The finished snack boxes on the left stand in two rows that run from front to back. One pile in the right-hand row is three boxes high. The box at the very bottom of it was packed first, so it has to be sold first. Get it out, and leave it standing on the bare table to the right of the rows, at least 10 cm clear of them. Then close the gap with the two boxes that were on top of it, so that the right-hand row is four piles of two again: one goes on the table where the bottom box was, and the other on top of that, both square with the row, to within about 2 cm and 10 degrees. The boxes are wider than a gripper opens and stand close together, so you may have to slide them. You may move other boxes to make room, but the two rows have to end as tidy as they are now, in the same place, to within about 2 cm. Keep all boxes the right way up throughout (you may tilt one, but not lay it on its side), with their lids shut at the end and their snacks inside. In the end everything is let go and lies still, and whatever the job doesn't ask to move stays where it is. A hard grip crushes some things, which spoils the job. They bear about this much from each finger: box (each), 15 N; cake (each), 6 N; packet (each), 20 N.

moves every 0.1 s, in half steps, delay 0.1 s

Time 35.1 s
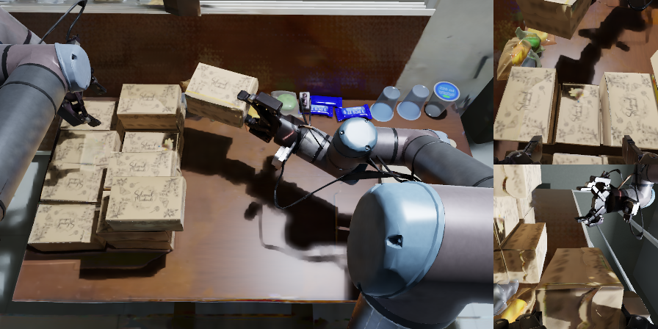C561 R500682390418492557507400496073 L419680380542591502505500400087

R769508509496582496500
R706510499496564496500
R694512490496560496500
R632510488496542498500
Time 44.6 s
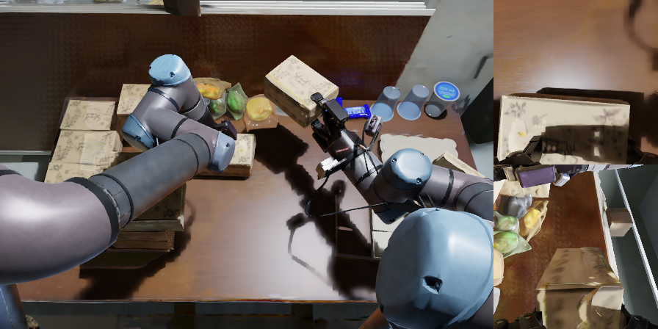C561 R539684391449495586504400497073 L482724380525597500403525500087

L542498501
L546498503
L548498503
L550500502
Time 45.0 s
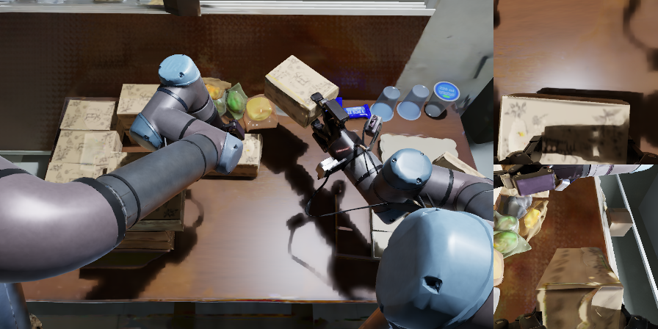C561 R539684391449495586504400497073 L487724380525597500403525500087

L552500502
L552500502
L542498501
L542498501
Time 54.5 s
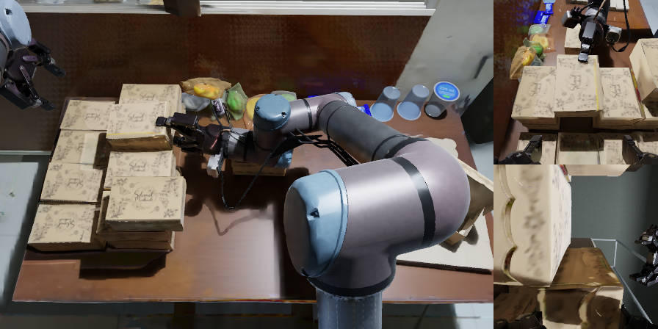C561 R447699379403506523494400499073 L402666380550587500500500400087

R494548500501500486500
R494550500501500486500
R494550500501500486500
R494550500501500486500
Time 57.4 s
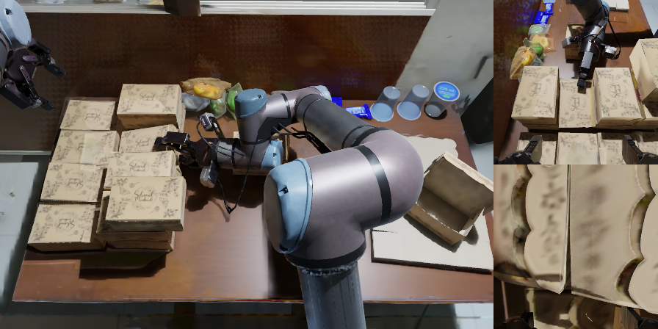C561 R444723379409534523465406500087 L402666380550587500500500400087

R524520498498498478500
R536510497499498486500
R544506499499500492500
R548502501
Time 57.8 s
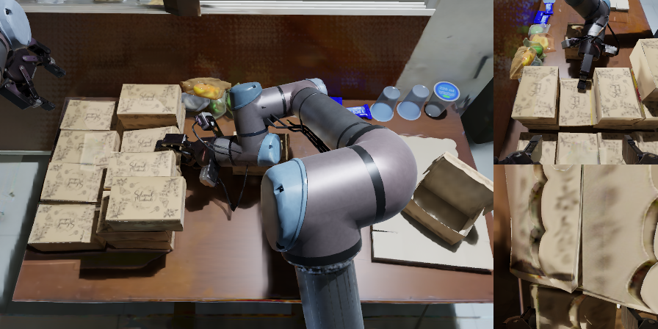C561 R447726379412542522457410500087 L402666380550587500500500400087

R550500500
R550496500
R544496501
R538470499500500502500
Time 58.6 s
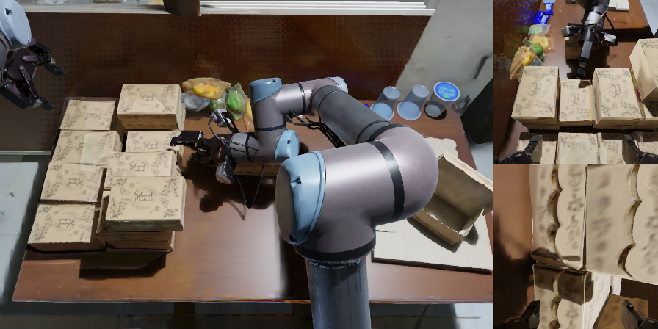C561 R457719379411540522459409500087 L402666380550587500500500400087

R540334499501500540500
R532370498500500532500
R522410496500498522500
R514448497499498512500
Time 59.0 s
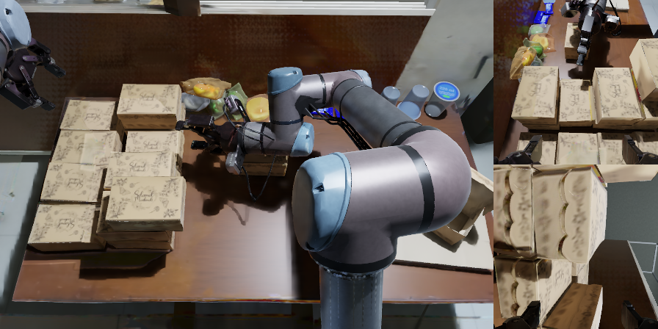C561 R461701380406526522473404500087 L402666380550587500500500400087

R506474498500500506500
R504486498
R502492498
R502494498
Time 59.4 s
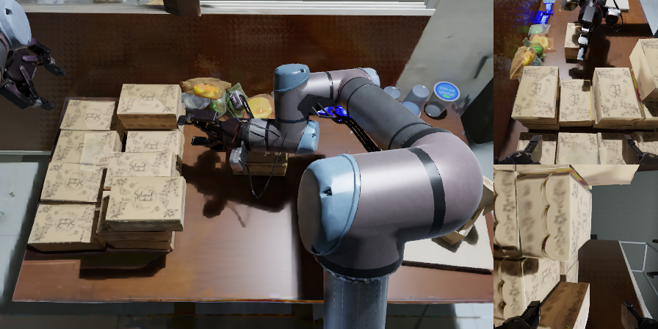C561 R462698379405524522476403500087 L402666380550587500500500400087

R500498500
hold
hold
hold
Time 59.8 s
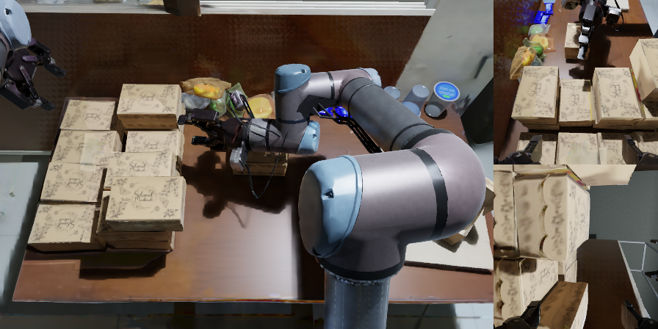C561 R462698379406524523476403500087 L402666380550587500500500400087

hold
R502502498
R505498486500500502500
R510496471500502506500
R516490449499502510500
R523486426499504514500
R527482402499504518500
R531482379499506520500
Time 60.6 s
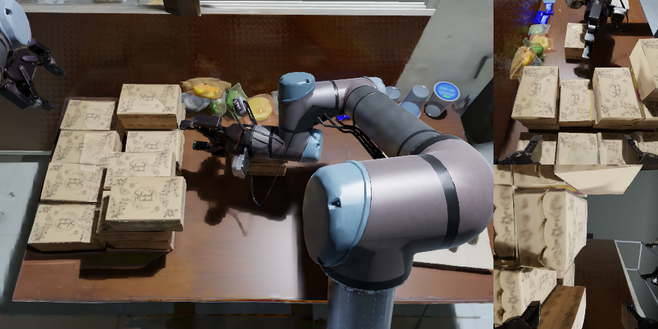C561 R464697373405520524480402500087 L402666380550587500500500400087

R534482359501504520500
R537484343502504522500
R536486331502502522500
R535490323499502520500
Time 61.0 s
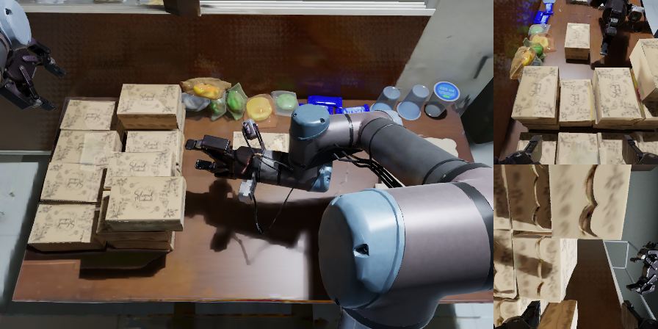C561 R468695356404511526489401500087 L402666380550587500500500400087

R533492323499500520500
R530496329499500516500
R525498346501498514500
R521500370501498512500
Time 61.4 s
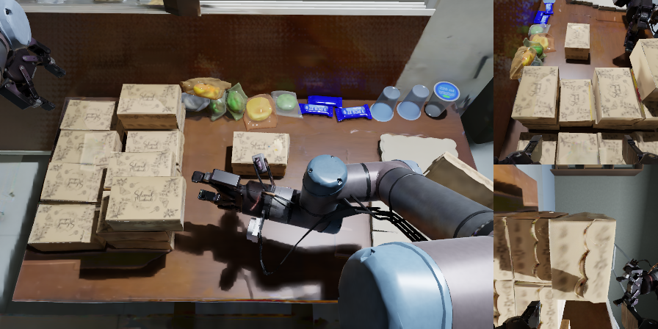C561 R472694336404504526496400500087 L402666380550587500500500400087

R515502401501498508500
R509502435
R505500462
R503500480
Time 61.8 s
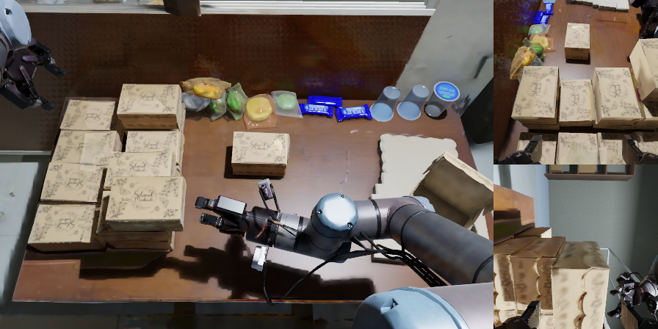C561 R473694324403500525500400500087 L402666380550587500500500400087

R501500490
R502500496
hold
hold
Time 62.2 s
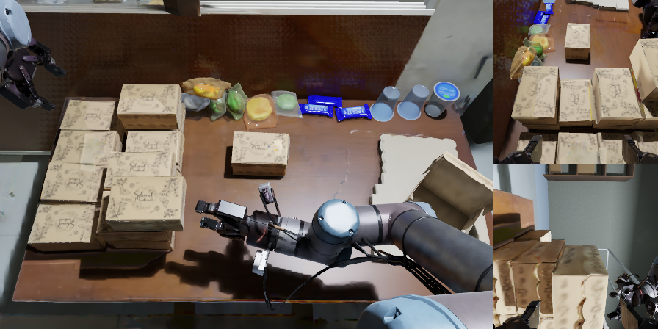C561 R473694323403500525500400500087 L402666380550587500500500400087

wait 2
R488500503
R476500506
R465498509
R457498511
R461498511
R459500511
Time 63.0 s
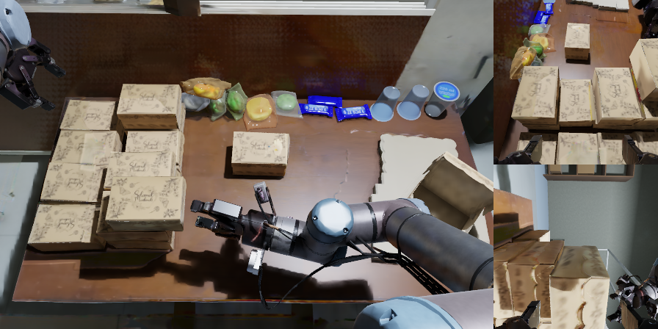C561 R469693324403500525500400500087 L402666380550587500500500400087

R457500511
R455500511
R453500513
R459500511
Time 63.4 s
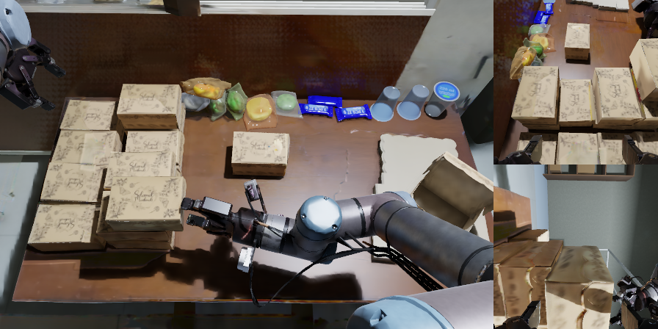C561 R464693325403500525500400500087 L402666380550587500500500400087

R459498511
R461498511
R469498508
R478498506
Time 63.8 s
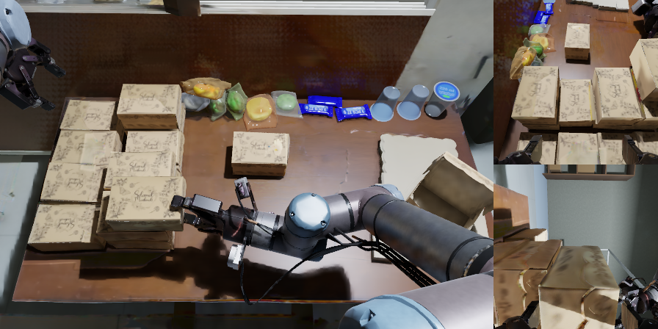C561 R460693326403500525500400500087 L402666380550587500500500400087

R486500505
R492500503
R496500502
R498500502500500500485
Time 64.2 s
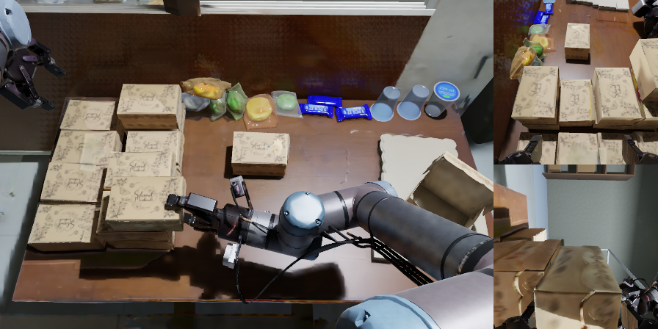C561 R458693327403500525500400500087 L402666380550587500500500400087

R498500502500500500485
R500498502500500500485
R500496500
R500490500
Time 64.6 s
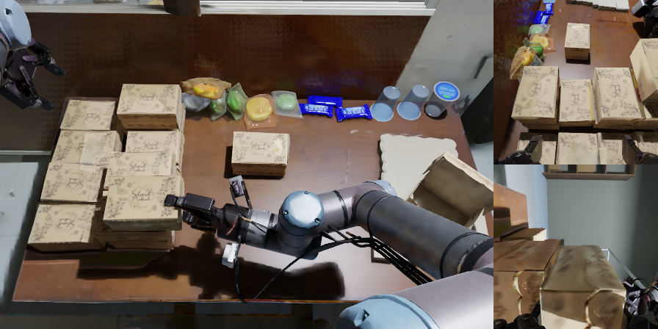C561 R458693327403500525500400500072 L402666380550587500500500400087

R500486500
R504480500503500510500
R506476498505500518500
R506450498505500518500
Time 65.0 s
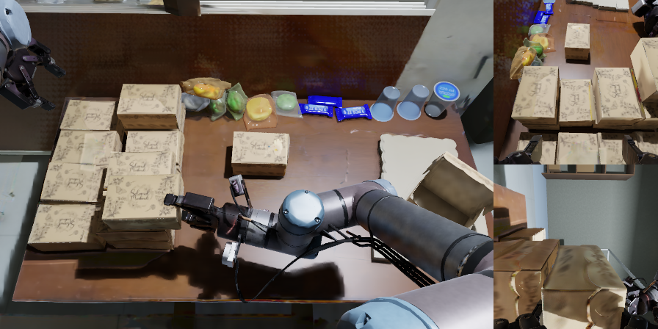C561 R458691327403498525502400500073 L402666380550587500500500400087

R506426498505500514500
R504434498503500508500
R504448498
R502468498
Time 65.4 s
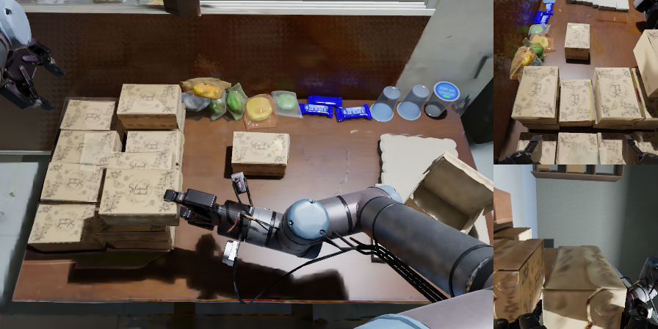C561 R459684327403493525507400498073 L402666380550587500500500400087

R502482500
R502490500
R502494500
R502496502
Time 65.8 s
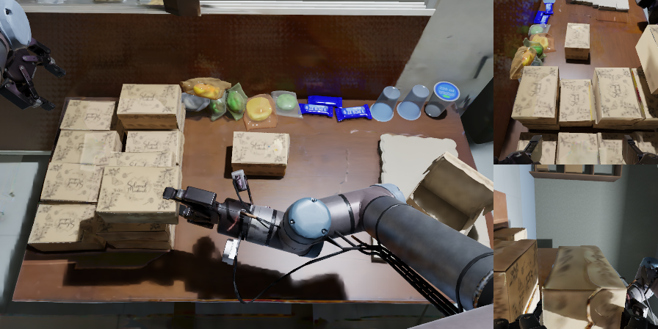C561 R459682327403493525507400498073 L402666380550587500500500400087

hold
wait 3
R497500512
R489498547
R477498596
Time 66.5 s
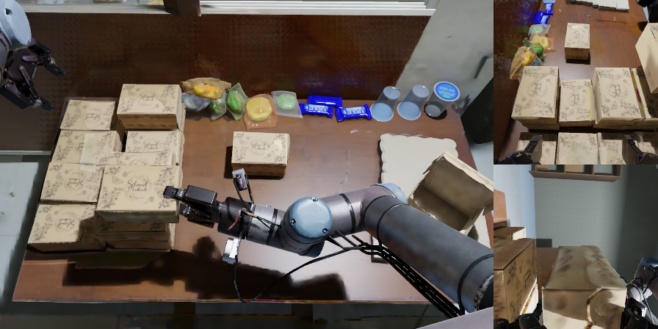C561 R459682328404492525507400498073 L402666380550587500500500400087

R467502651498498500500
R458508698498496500500
R455518730
R453530742498494498500
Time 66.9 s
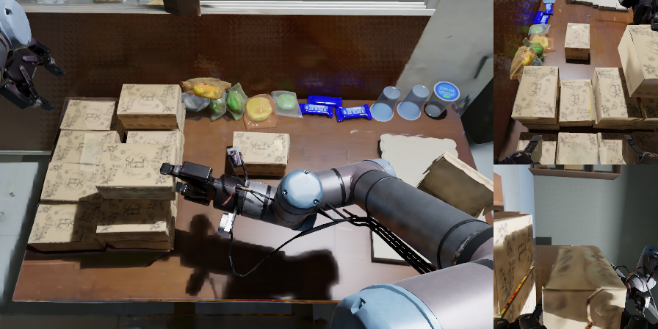C561 R455682346403492524508400498073 L402666380550587500500500400087

R459538732
R464542701
R475538654
R483528601
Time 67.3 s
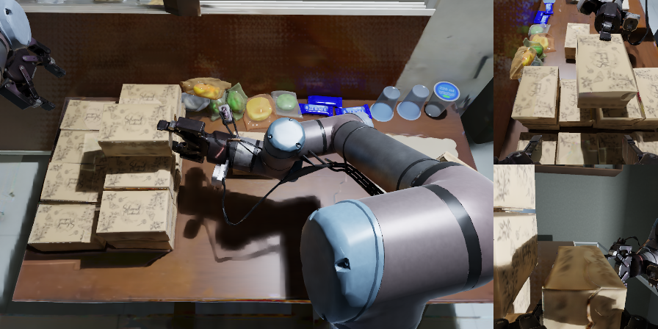C561 R450685373403493522507400499073 L402666380550587500500500400087

R490520559
R494512531
R497508514
R498506506
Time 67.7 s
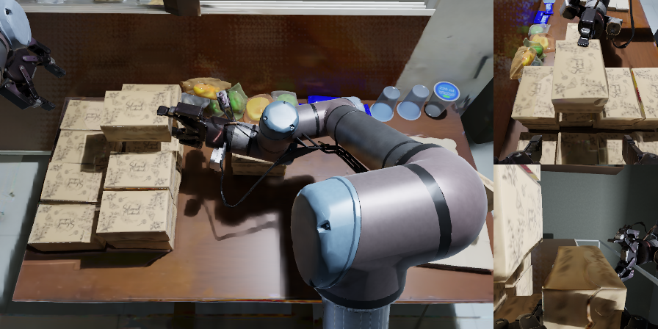C561 R449687380403493522507400499073 L402666380550587500500500400087

R500504502
R500504500
hold
hold
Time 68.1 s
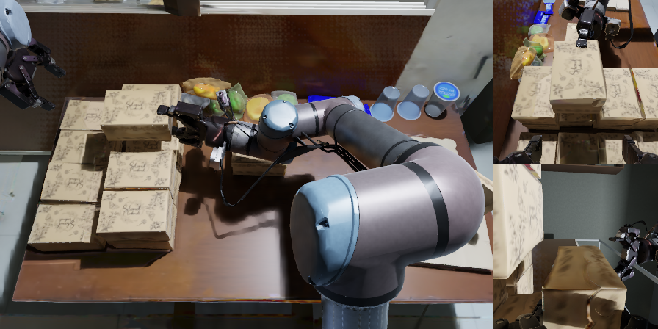C561 R449688381403493522507400499073 L402666380550587500500500400087

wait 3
R500506496500500496500
R500514494497500492500
R498524494499500488500
R494532496499500484500
R492540499501500482500
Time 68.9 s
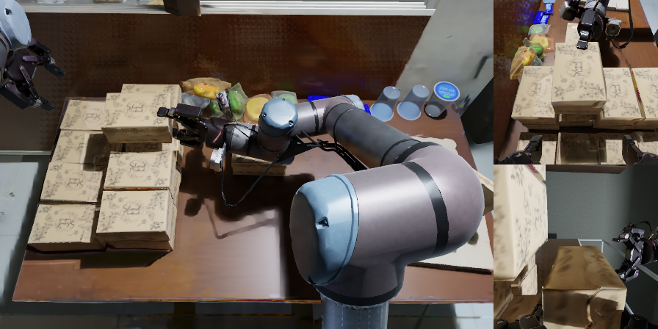C561 R449690380403497523503400500073 L402666380550587500500500400087

R490544499501500480500
R490548501501500480500
R492536501501500484500
R490538501499500484500
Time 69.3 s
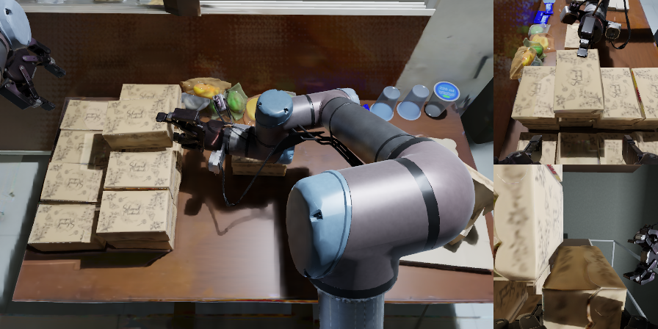C561 R448695380403505523495400500073 L402666380550587500500500400087

R490538501501500484500
R490542501501500482500
R488546501501500480500
R488548501500500478500
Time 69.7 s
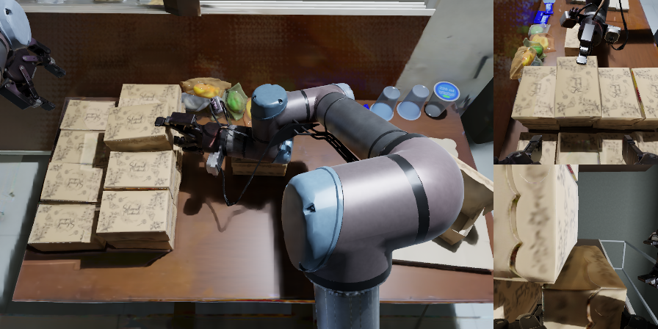C561 R447700380403511523488401500073 L402666380550587500500500400087

R490538501499500484500
R494526500499500488515
R496514500500498494515
R498506500500498496515
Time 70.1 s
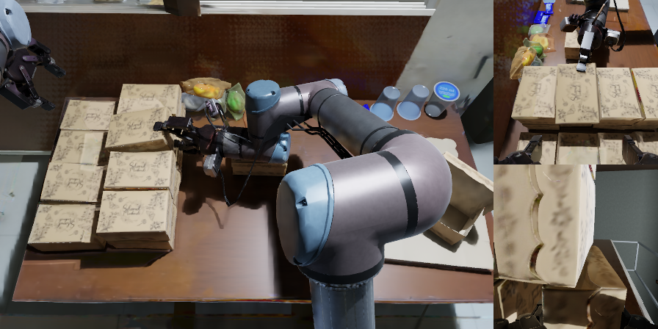C561 R446704380404518523482402500073 L402666380550587500500500400087

R498502500500500498515
hold
hold
hold
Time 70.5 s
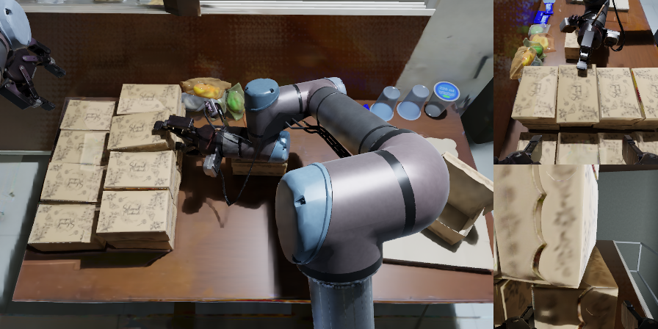C561 R446705380404519522481402500087 L402666380550587500500500400087

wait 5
R500498498500498494500
R498498498499498486500
R498506500500498474500
R498518500501498462500
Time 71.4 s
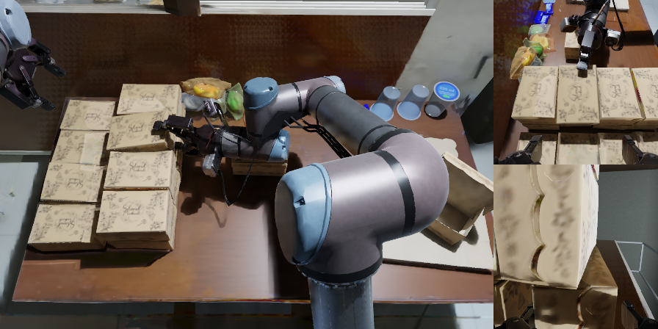C561 R445704380405522522478403500087 L402666380550587500500500400087

R510524501499500460500
R520524501499500462500
R532518500500500472500
R540512499501498482500
